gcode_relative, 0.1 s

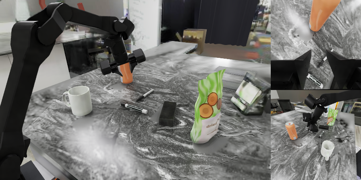R 519 120 110, 46 20 -87, 75 -61 26, 40. Camera 27 -372 373, 66 60 -45, 66 -75 -3

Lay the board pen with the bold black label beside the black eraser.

G91 G1 X-9.5 Y-15.0 Z-4.6 A-2.1 B3.4 C6.9 S40.0
